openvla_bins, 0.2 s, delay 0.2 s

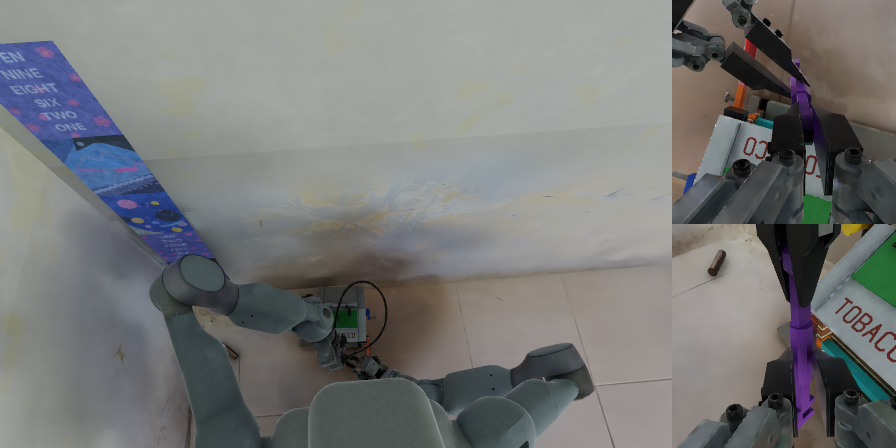R 27 421 1352, -74 -18 64, 50 -79 35, 12. L 11 397 1320, 23 52 82, -94 32 6, 7. Camera 1572, -1 -41 -91

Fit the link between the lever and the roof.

127 128 127 128 128 128 0 126 124 121 128 128 128 53
